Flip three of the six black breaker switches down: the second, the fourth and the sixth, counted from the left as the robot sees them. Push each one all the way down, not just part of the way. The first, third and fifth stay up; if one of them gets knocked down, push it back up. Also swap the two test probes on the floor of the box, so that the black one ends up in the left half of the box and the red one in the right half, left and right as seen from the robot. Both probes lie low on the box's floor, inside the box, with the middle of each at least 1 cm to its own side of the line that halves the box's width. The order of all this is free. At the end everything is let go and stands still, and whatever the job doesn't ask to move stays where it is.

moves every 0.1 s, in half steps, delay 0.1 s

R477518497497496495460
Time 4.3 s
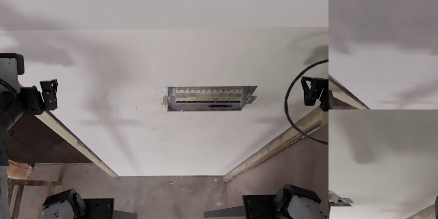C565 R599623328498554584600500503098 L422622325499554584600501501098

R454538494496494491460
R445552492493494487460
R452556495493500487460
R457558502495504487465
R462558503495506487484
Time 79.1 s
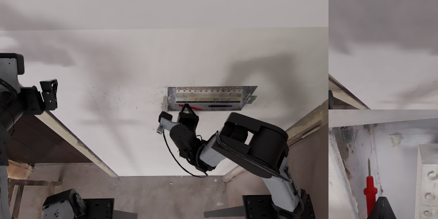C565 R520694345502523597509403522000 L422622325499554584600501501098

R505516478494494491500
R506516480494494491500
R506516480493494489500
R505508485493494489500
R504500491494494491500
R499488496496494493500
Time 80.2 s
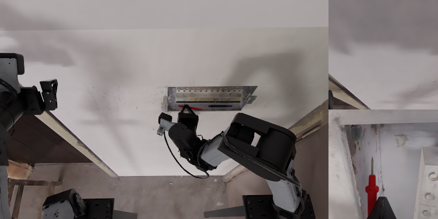C565 R520694343501530595501405530004 L422622325499554584600501501098

R485476479471502509507
R476480483473504517500
R469474491482504521500
R464474494487502522500
R460470497490502521500
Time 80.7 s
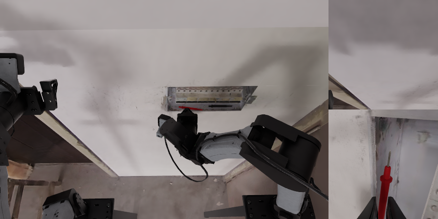C565 R521697338505552586496415552011 L422622325499554584600501501098

R458458504493504522500
R458456506494504520500
R460456505496504519500
R465454508502502518500
R471456509506502517500
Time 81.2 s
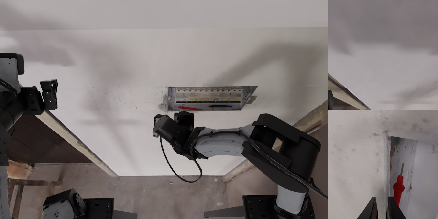C565 R517697337505560580500420560011 L422622325499554584600501501098

R478458509507500513500
R480458511509500510500
R480456511511500510500
R482456512511502510500
R484458510510502508500
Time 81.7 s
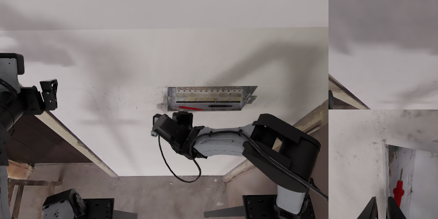C565 R515696337503561579502421561011 L422622325499554584600501501098

R490466509508502506500
R497478507507502503500
R505492503
R504498501
hold
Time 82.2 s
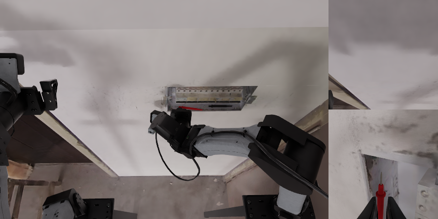C565 R514692338501558582505419558011 L422622325499554584600501501098

hold
hold
hold
R502504510485498499500
R503506520473498498500
R495506524476496502500
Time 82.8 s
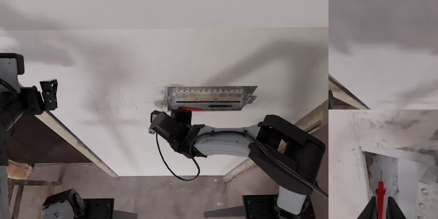C565 R515692338504562579502421562011 L422622325499554584600501501098

R492506528485498506500
R495520514488496503500
R499528506490496500500
R501536506491496498500
R504540507491498498500
